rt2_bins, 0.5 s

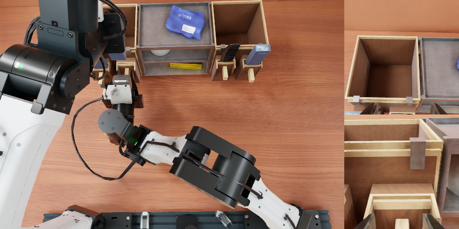R 397 164 145, 100 0 -3, 0 -100 -2, 33. L 397 163 372, 81 0 -59, 1 -100 1, 34. Camera 65 27 783, 32 1 -95, -1 -100 -2

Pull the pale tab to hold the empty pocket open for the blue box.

0 127 129 127 127 128 127 231 128 128 128 128 128 128 255
